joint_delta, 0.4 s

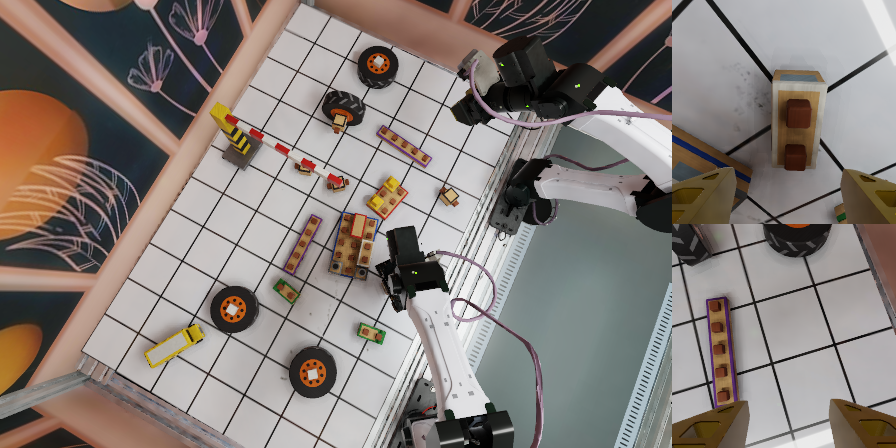R joints -17 54 51 -52 0 0, 239 -375 183, 54 -17 -83, -28 -96 1, 43. L joints -55 103 73 -60 0 73, 190 42 71, 0 -1 -100, -79 61 -1, 51. Camera 302 123 924, 8 -16 -98, -89 -46 0

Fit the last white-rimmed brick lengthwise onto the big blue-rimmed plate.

L501520434591509516501
